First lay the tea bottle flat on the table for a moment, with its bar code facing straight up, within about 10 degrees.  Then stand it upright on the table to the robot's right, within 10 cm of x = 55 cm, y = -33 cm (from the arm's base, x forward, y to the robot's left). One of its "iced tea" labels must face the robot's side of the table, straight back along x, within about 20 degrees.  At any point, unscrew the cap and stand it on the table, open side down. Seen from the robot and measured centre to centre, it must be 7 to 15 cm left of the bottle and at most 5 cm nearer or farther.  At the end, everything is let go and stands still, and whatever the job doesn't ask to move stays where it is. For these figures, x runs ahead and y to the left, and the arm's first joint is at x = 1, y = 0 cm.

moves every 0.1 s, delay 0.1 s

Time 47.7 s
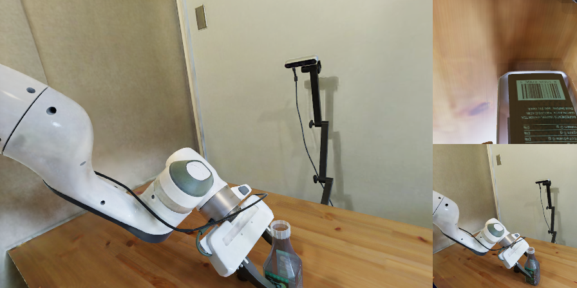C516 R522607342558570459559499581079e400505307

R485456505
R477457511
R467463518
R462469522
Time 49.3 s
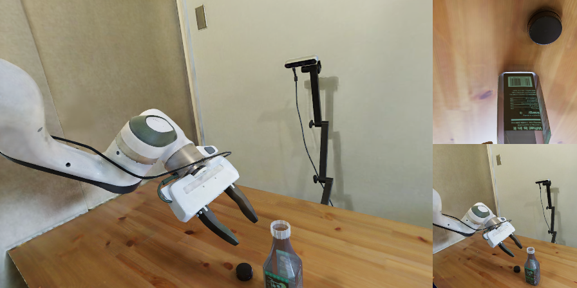C516 R504586355558571459558499582079e392500296

R489491501
R491492500
R493493499
R493494498
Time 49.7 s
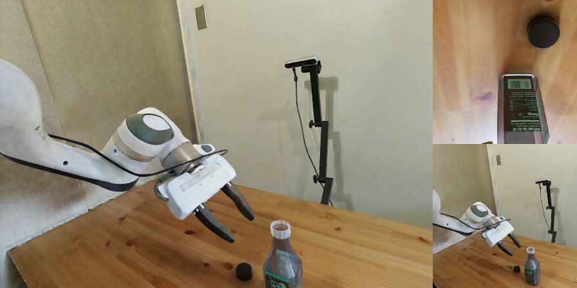C516 R502585356558571459558499582079e391500296

R494495499
R496496499
R498498500
hold
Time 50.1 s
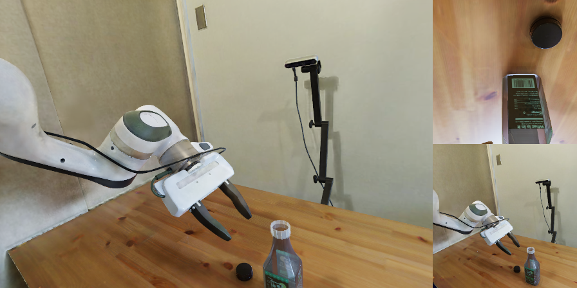C516 R501583356557571459559500581079e391500295

hold
hold
hold
hold
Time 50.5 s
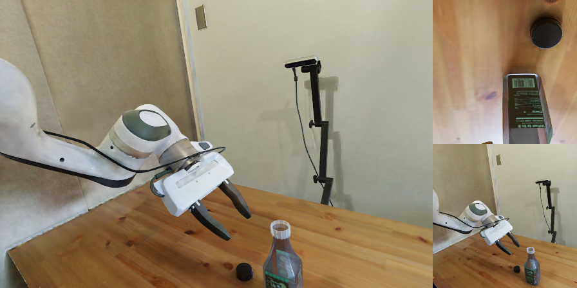C516 R501583356557571459559500581079e391500295

hold
hold
hold
hold
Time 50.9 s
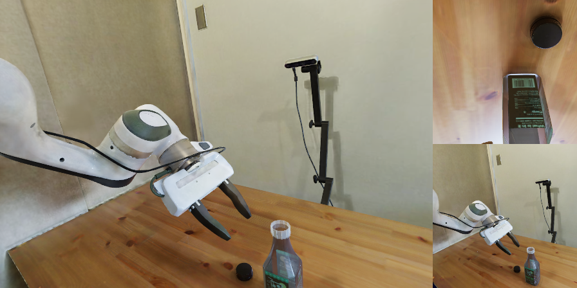C516 R501583356557571459559500581079e391500295

hold
hold
hold
hold
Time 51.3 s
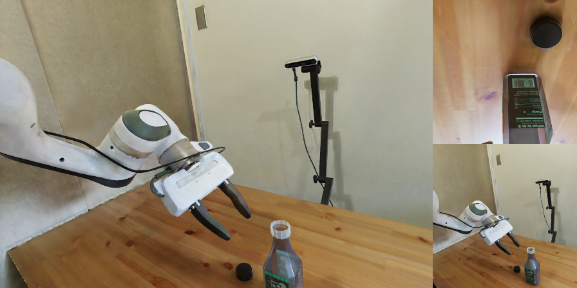C516 R501583356557571459559500581079e391500295

done
